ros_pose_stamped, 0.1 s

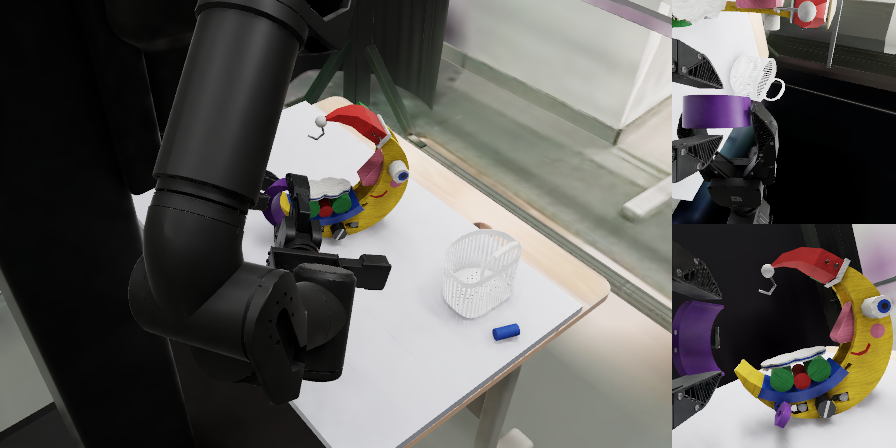R 135 -11 170, 47 87 -16, -32 0 -95, 76. L 117 10 180, 48 -86 -15, -82 -50 27, 51. Camera -320 -720 898, 45 58 -68, 79 -61 0
right_pose: {position: {x: 0.1345, y: -0.0107, z: 0.1704}, orientation: {x: -0.703, y: 0.290, z: -0.071, w: 0.645}}
right_gripper: {position: 0.0759}
left_pose: {position: {x: 0.1167, y: 0.0102, z: 0.1797}, orientation: {x: 0.701, y: -0.290, z: 0.510, w: 0.405}}
left_gripper: {position: 0.0510}

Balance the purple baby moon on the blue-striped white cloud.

right_pose: {position: {x: 0.1345, y: -0.0107, z: 0.1705}, orientation: {x: -0.703, y: 0.290, z: -0.070, w: 0.646}}
right_gripper: {position: 0.0350}
left_pose: {position: {x: 0.1115, y: 0.0188, z: 0.1804}, orientation: {x: 0.702, y: -0.291, z: 0.509, w: 0.405}}
left_gripper: {position: 0.0522}
